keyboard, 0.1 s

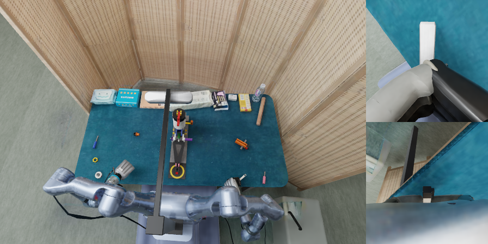R 329 1287 238, 45 82 35, -62 1 79, 11, tips -8 105 111, -23 113 142, -29 85 92, -45 83 82, -60 78 70. L -349 1263 287, -11 99 -9, 57 14 81, 18, tips -3 95 111, 16 111 141, 19 65 66, 34 65 59, 50 71 53. Camera 1322, 0 89 46, 100 0 0

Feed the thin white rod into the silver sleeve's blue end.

R> r2 i1 q1 l2 x11 L> d4 r9 w11 k1 e1 j1 x18
